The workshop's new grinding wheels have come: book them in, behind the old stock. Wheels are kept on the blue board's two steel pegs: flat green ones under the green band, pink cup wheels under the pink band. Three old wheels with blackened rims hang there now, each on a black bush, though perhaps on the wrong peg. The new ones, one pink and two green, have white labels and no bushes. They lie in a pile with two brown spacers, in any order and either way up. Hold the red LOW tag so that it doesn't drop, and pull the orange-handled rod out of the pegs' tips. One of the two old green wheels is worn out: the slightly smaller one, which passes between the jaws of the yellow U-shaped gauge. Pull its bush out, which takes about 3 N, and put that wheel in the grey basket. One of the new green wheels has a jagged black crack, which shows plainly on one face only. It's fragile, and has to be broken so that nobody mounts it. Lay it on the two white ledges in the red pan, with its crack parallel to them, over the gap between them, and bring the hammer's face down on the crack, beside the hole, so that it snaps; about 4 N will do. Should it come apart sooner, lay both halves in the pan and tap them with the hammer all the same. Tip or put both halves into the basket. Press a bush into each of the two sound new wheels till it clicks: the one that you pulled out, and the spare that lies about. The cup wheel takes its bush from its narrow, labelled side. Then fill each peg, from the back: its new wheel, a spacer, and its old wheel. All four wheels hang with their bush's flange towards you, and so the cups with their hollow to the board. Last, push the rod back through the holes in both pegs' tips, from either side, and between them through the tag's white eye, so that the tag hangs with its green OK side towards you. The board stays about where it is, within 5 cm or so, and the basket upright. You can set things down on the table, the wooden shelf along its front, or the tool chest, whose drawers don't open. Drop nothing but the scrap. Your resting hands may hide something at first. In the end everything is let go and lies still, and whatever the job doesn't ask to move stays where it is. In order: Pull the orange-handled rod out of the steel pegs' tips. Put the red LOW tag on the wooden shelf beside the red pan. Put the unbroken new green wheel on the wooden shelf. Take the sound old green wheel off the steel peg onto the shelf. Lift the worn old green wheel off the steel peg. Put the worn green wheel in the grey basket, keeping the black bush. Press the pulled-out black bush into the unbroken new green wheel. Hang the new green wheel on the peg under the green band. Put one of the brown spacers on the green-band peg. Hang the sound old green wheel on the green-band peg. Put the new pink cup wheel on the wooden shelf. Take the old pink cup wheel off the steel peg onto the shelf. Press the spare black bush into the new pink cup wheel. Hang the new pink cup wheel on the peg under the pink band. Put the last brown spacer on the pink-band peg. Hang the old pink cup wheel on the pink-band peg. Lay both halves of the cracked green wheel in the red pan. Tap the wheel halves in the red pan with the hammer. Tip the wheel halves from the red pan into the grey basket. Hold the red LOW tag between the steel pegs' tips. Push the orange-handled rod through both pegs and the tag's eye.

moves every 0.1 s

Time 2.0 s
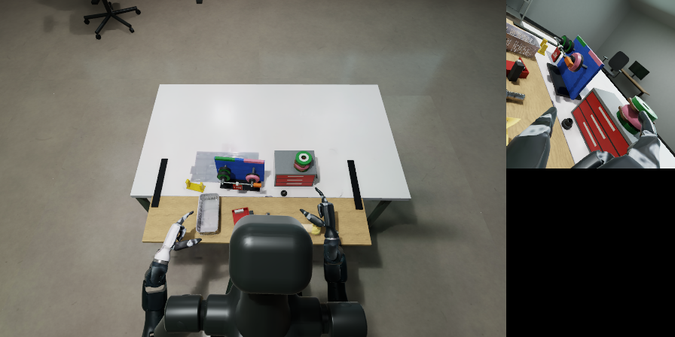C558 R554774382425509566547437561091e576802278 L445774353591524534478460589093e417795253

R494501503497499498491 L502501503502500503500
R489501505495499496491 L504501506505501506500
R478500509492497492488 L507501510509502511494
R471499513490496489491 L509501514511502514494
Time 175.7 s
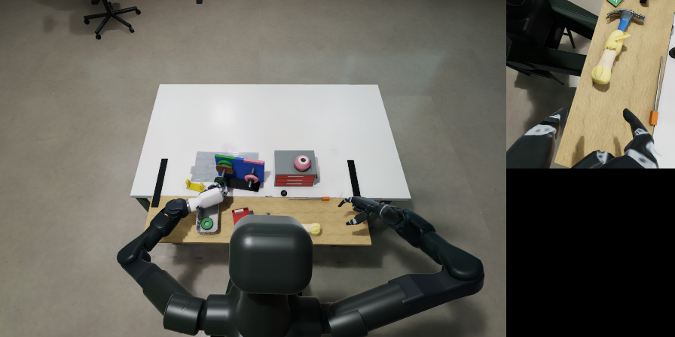C558 R585770364453587485474503596066e636704296 L463785407517520596598500482029e397761320

L503501514
L502501520
L502500520
L502500518
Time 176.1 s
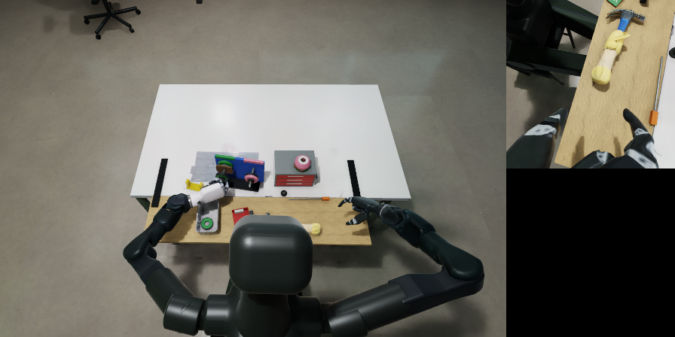C558 R585770364453587485474503596066e636704296 L464785413518520596598499482029e401761325

L502501514
L501501509
L501501507
L501501508
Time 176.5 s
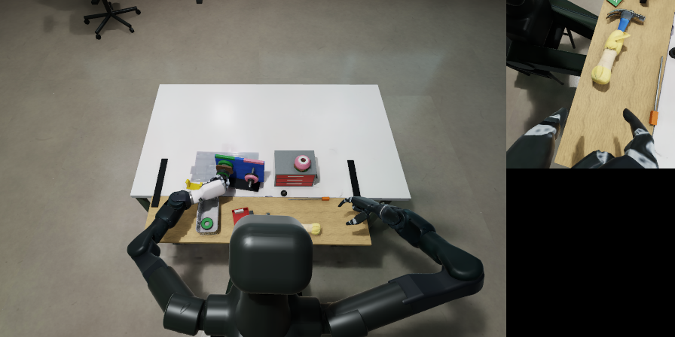C558 R585770364453587485474503596066e636704296 L465785416518520596598499482029e404761327

L501501509
L501501509
L500501509
L500501506500500501519
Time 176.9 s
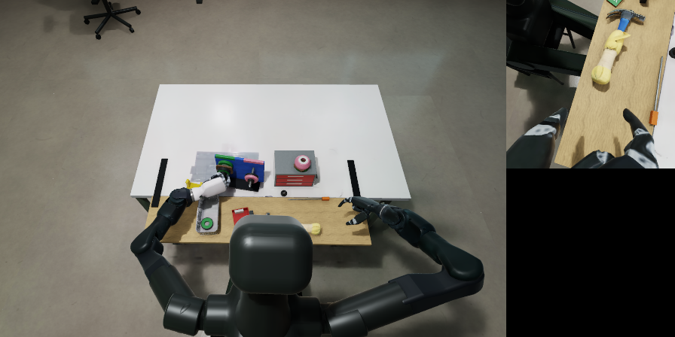C558 R585770364453587485474503596066e636704296 L465785420518520596598499482029e406761330

L500501503500500502519
L500501501500500502514
L499500501500500501505
L499500501
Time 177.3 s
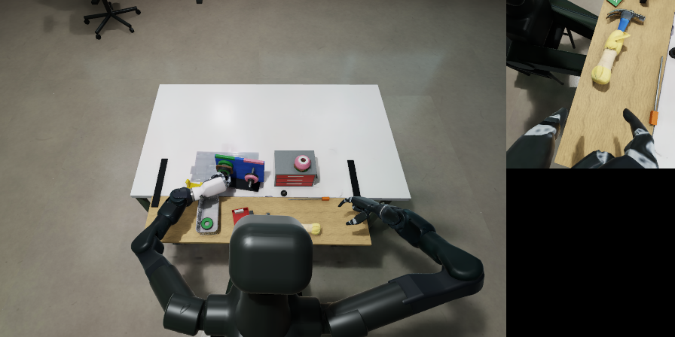C558 R585770364453587485474503596066e636704296 L465785420518520596598500482036e406761330

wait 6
R498496505500500499500 L500500496
R494492510501499498500 L499500492
R488488521502499496505 L498500482
R482484530502499495505 L497501473
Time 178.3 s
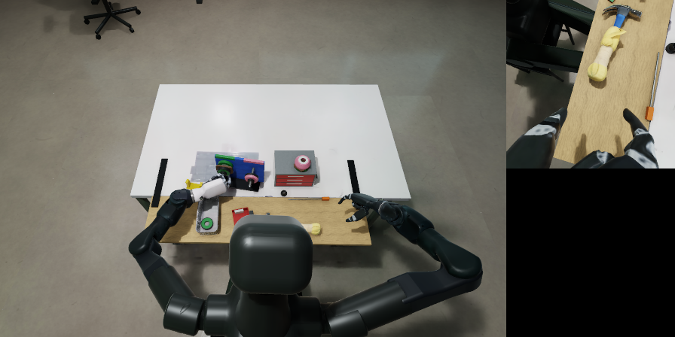C558 R585769369457589485475504597066e635703299 L466784417518520596598500482036e404761328

R482486525502499496500 L497503476
R480490526502498496506 L494504477498500499500
R479494530502498495506 L494502474498499498500
R479495532502499495505 L494501472497499498500
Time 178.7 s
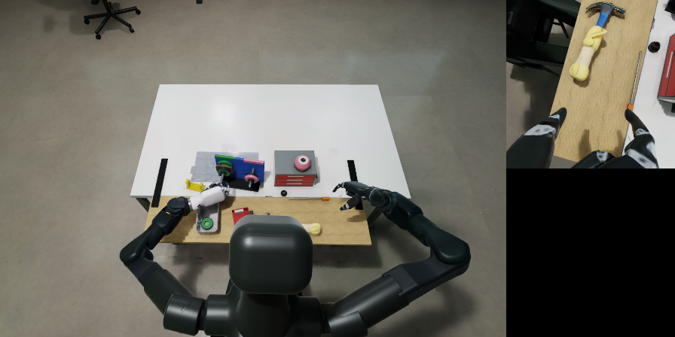C558 R580766379463592487476504597069e630703308 L464785407518521596598500482036e398761321

R475497532502498495507 L493502477494497496500
R476498534502498494506 L492500482492496495500
R476499533501498494500 L492499484492495495500
R475499533501498495506 L492498487492495494500
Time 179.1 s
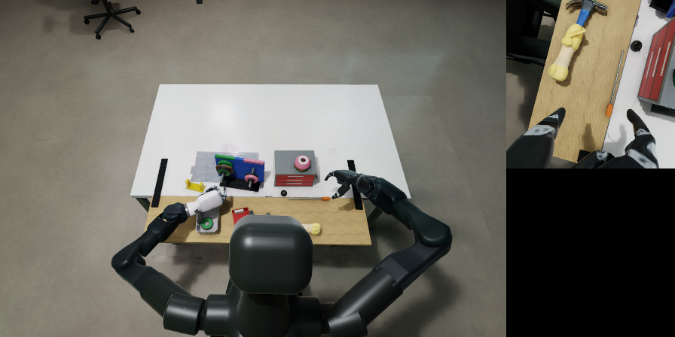C558 R574765392469594488476504597073e622703320 L461784401514530594599492488036e393760315

R475500534502498494506 L492499488490495493500
R476500534502498494500 L492499490490494494500
R475500533501498494506 L492498490490494494500
R475501533501498494506 L492497490490494493500
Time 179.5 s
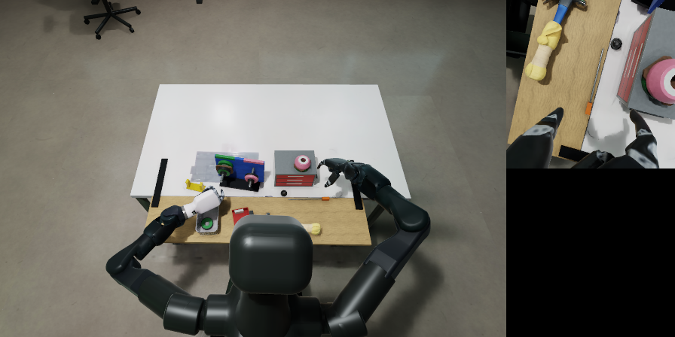C558 R568765405477597490476504597078e612704331 L459784398510542590598482498036e390759312

R474501533502498494500 L492498491490494494500
R474502532502498494500 L492498490490494494500
R474504532501498494500 L492497490490494493500
R475505531501498495500 L492498490491495494500
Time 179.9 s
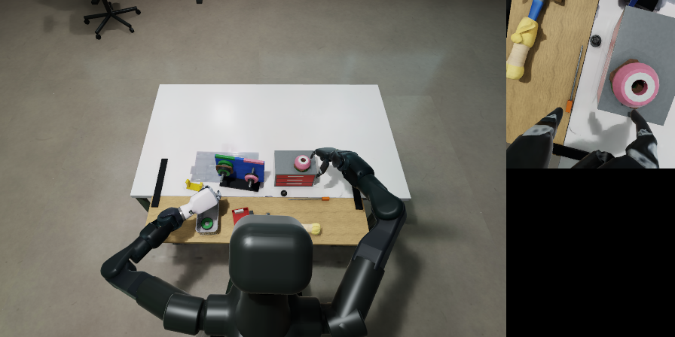C558 R561766418484598492476504597079e598706341 L456782395506554584596474509036e387757309

R475510530501499494500 L492498490489494494500
R475515530501499494500 L491498489488493492500e490486492
R478513522501498495500 L493497491492495494500e491486494
R481516513500498496500 L491498490490494495500
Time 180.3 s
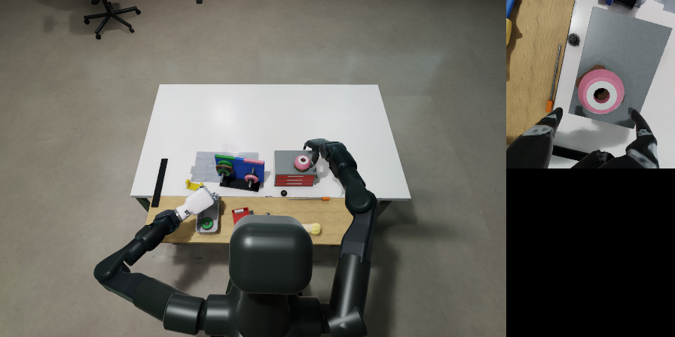C558 R556768429490599494476503597079e583711348 L453782392505564577593469520036e384754306

R485516510500499497500 L491496489487493492500
R492511506 L490495488486492491500
R496507501 L489495488486491491500
R498504499 L489496487486491491500
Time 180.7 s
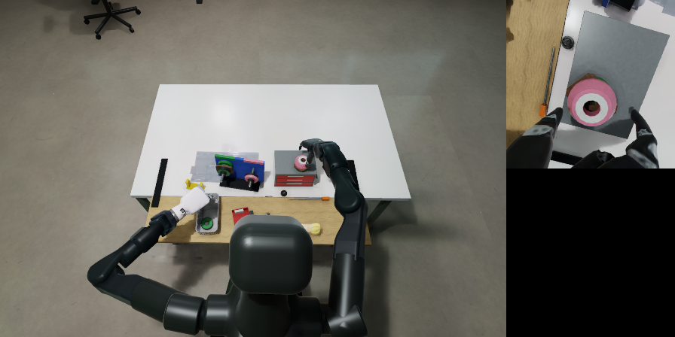C558 R552771432492600494475504597079e576716350 L449780387506579561584463539036e381749303

R500502500 L489496487486492491500
R501502500 L488496487486491491500
L488495488486491491500
L488496488485491491500e493484491
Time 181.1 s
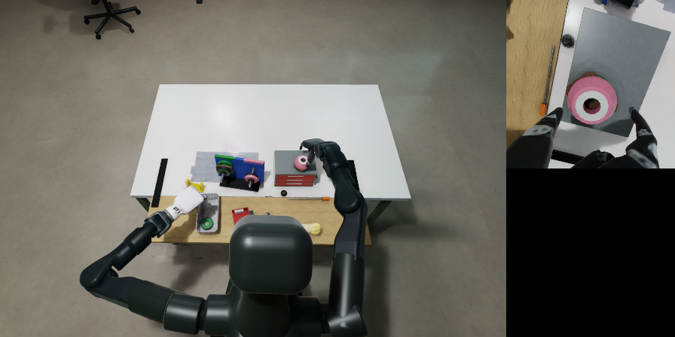C558 R553771432493600494475504597079e576716350 L445778382511589544574463557036e378745300

L487496488485491492500
L487495488486491492500
L489495488486492491500
L488496488486491491500
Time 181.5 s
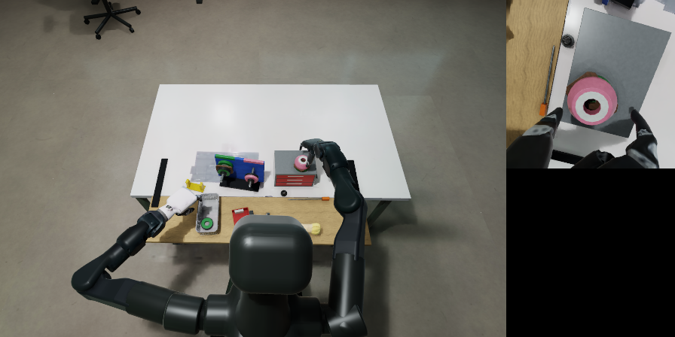C558 R553772432493600494475504597079e576716350 L441776378519595525562469572036e376739297

L487497488486491492500
L488496488486491492500
L488496488485491491500
L488496488485491491500
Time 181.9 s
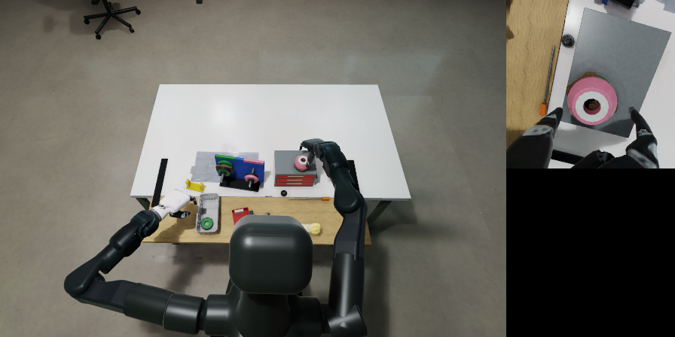C558 R553772432493600494475504597079e576716350 L438775373529595507549478584036e374734294

L487497488486491492500
L486497489486491493500
L488498490487492493500
L491498493491494495500
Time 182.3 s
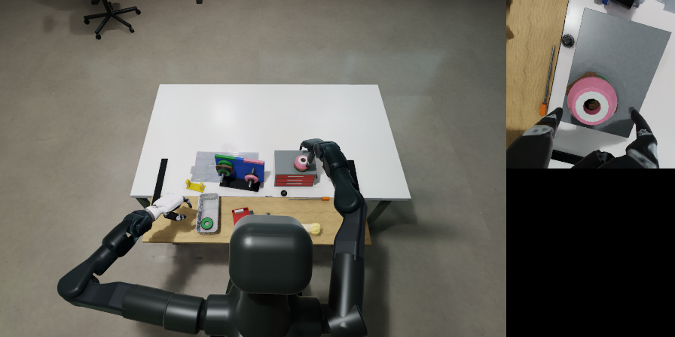C558 R553772432493600494475504597079e576716350 L434773369539592494538490592036e373730291

L492499494493495496500
L493500494492495496500
L492500494492495496500
L494499495493496496500
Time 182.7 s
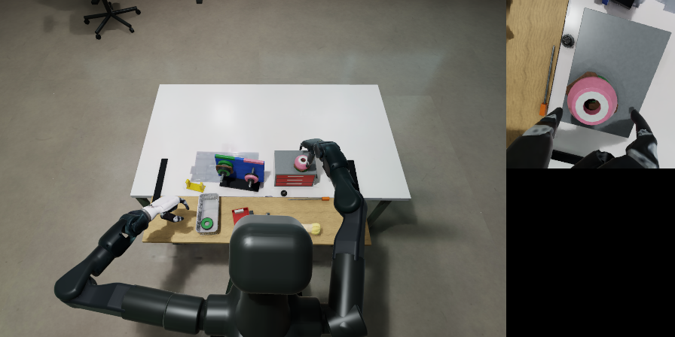C558 R553772432493600494475504597079e576716350 L432772367544589487533498594036e373728290

L494499495494496497500
L494500496494496497500
L496500497496497498500
L498501498
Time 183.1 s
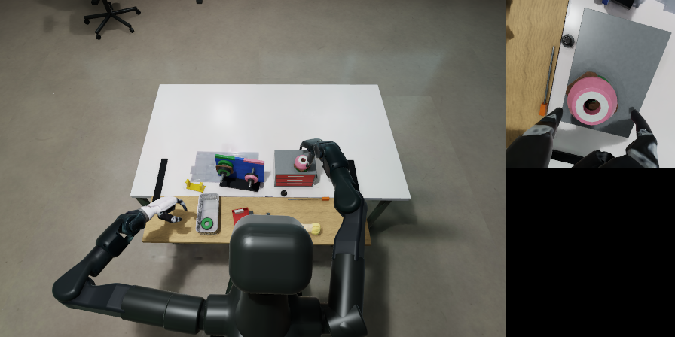C558 R553772432493600494475504597079e576716350 L430772366547587484529502596036e372726289

hold
hold
hold
hold
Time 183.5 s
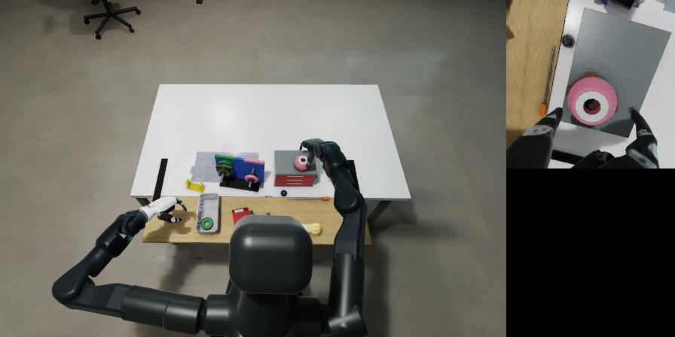C558 R553772432493600494475504597079e576716350 L430772366548586483529503596036e372726289

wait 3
R499502500
R499505500
R500510500500500500496
R500512499
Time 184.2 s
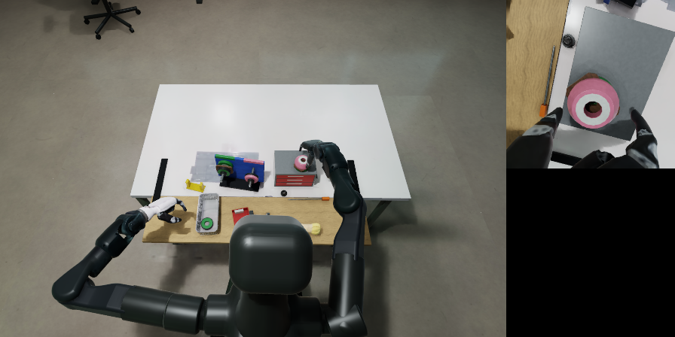C558 R553773431493600493475505597079e576717351 L430772366548586483528503596037e372726289

R500511500
R501509501
R499509500
R499509500
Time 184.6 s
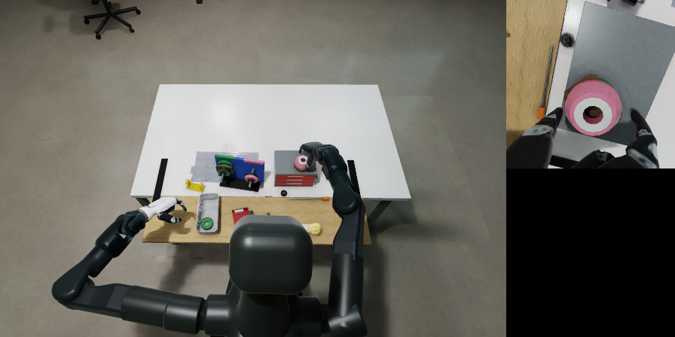C558 R553777431493600493475505597079e576719351 L430772366548586483528503596037e372726289

R500506500
R500505501
R500504501
R499503501500500500489
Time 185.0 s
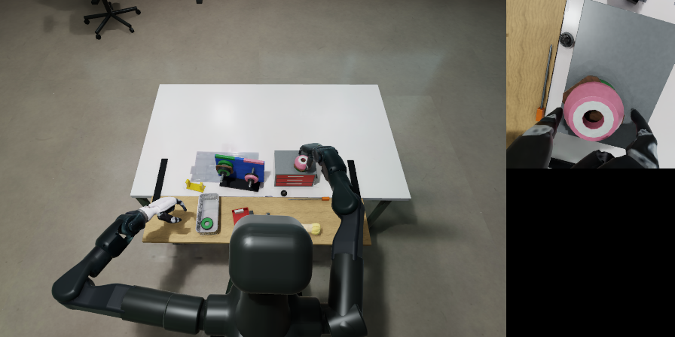C558 R553779431493600493475505597079e575720351 L430772366548586483528503596037e372726289

R500502501500500499489
hold
hold
hold
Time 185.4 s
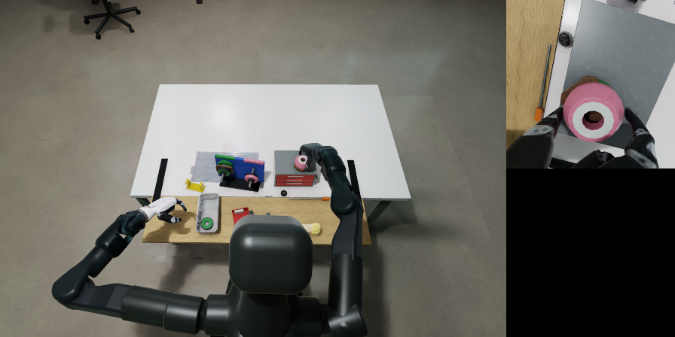C558 R553779432494600494475505597070e574721351 L430772366548586483528503596037e372726289

hold
R500500500500500500460
R500500500500500500460
R500500500500500500460
